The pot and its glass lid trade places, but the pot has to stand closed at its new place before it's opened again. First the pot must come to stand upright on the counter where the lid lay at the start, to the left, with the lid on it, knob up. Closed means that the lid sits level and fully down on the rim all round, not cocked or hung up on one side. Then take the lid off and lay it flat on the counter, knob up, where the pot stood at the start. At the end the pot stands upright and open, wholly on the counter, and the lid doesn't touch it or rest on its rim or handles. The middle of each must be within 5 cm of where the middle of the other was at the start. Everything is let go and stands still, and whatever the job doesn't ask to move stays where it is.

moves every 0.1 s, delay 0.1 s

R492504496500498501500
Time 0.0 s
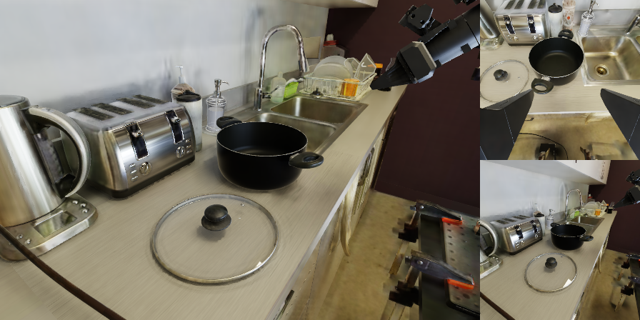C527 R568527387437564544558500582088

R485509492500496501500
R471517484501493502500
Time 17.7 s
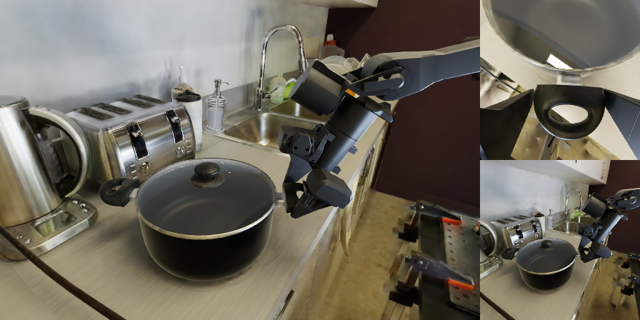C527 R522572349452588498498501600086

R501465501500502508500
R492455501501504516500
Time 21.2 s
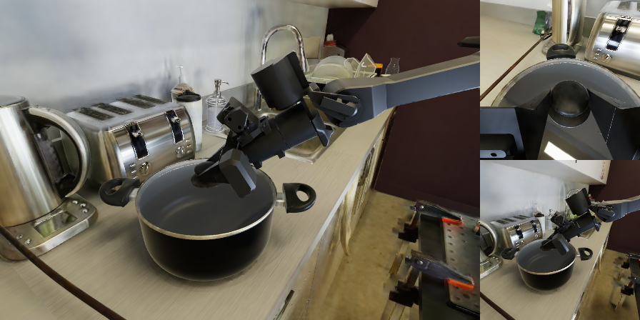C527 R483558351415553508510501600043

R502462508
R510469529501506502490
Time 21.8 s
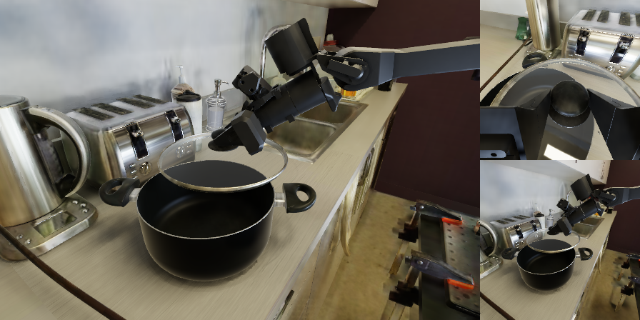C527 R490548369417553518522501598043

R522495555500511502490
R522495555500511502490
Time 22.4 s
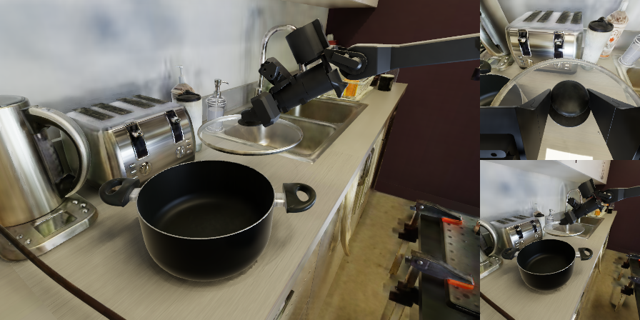C527 R504548403423552537544501590043

R518516546500509501490
R512531529500506501490
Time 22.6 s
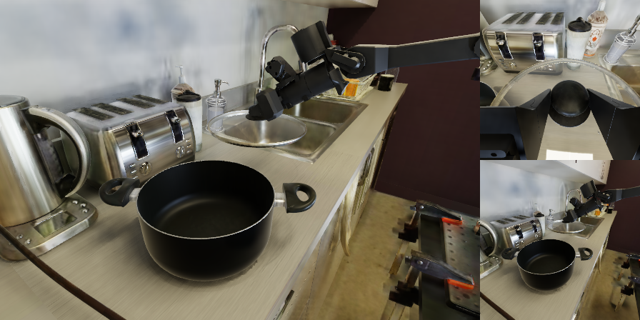C527 R509550413426552543551501586043

R506540516501503501490
R501544505
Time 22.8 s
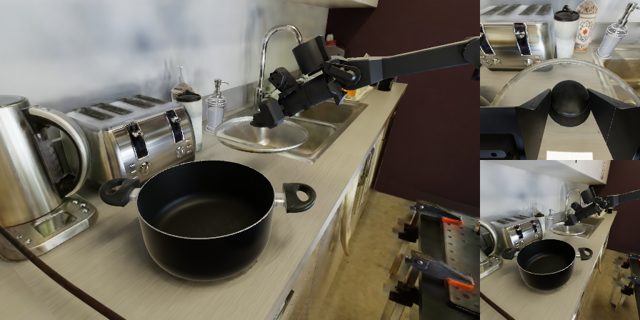C527 R511558418428552546554501584043

R500544501
R500541500
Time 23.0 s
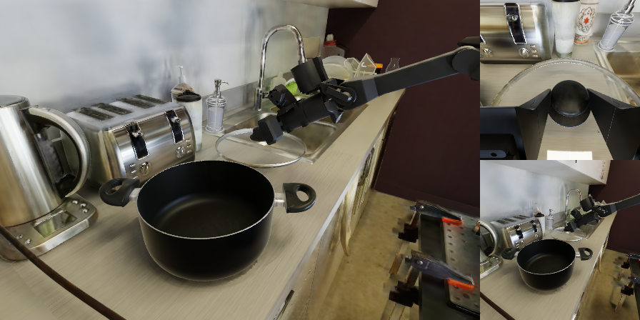C527 R512568418428552546554501584043

R500538500
R499526501
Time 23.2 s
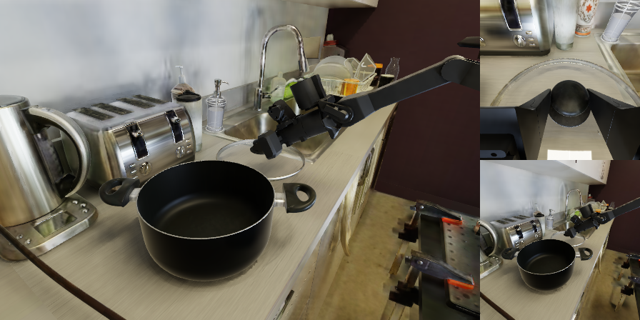C527 R512577418428552546554501584043

R499516501
R499508501
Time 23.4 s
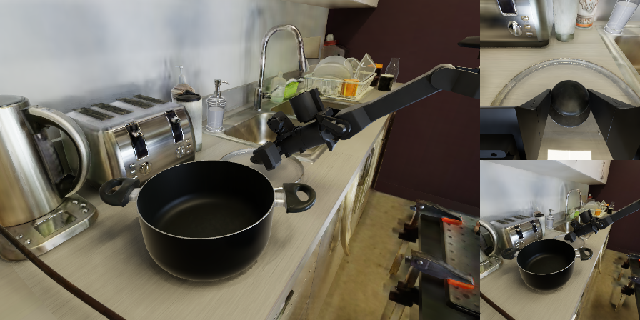C527 R512583418428553546554501584043

R499506500
R500502500
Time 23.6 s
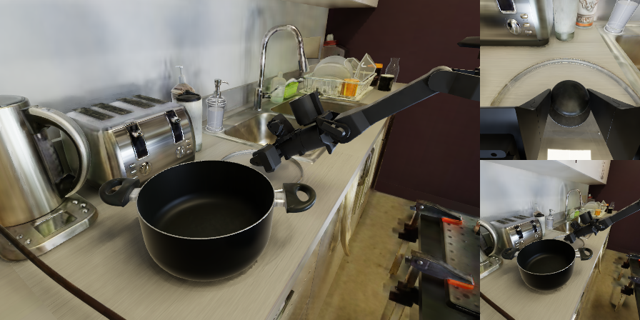C527 R512584418428552546554501584043

hold
hold
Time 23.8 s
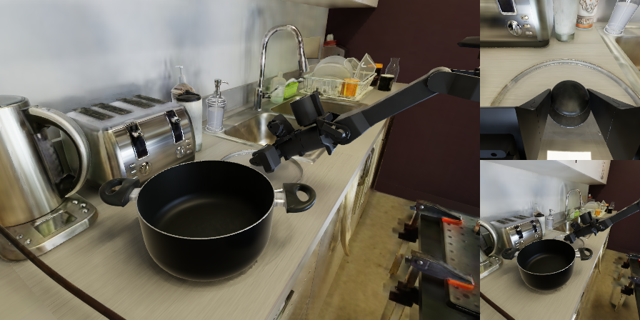C527 R512584418427551546554501584043

hold
hold
R500501500500500500540
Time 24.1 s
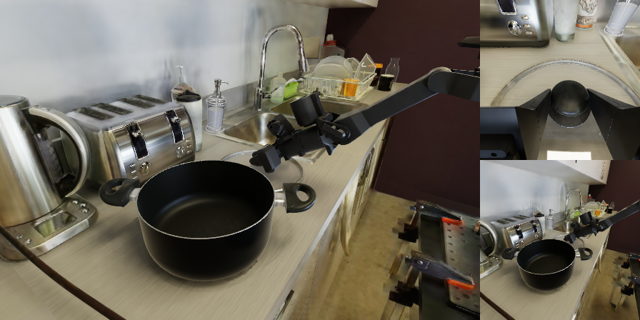C527 R512584418427551546554501584043

R500501500500500500540
R500500500500500500540
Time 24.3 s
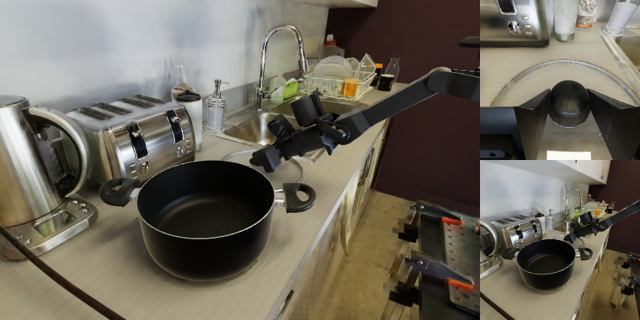C527 R512584419427550546554501584054

R500501500500500499521
hold
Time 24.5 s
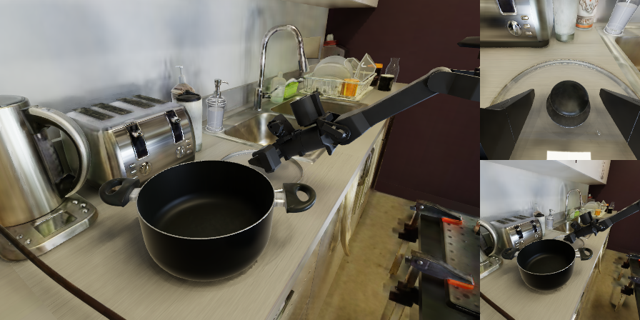C527 R512584419427551546554501584086

hold
hold
